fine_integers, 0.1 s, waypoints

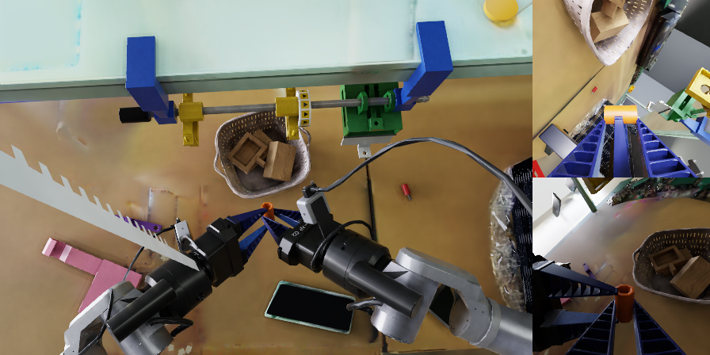R 364 -3 182, 51 71 -48, 61 -69 -38, 22. L 354 9 188, 63 -67 -39, 60 11 79, 39. Camera 253 2 924, 24 0 -97, 0 -100 0
36367,-346,18158,-21816,-5578,-10178,2183,35398,863,18794,15768,11956,1441,3919

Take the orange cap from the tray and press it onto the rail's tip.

36341,-398,18193,-21879,-5658,-10333,0,35388,912,18818,15766,11961,1436,0
